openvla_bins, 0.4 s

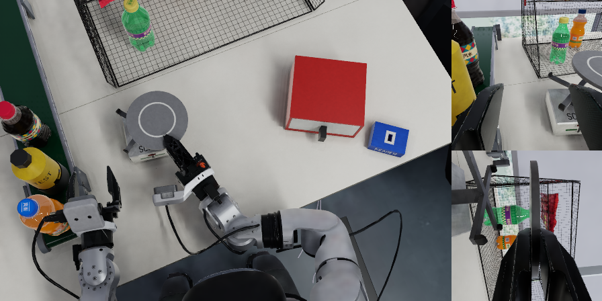R -108 -20 854, -62 -77 16, 8 -26 -96, 5. L -232 43 791, -19 -90 39, 98 -18 6, 54. Camera 941, 0 -29 -96

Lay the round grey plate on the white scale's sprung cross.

115 128 139 123 135 118 0 128 128 128 128 128 128 168
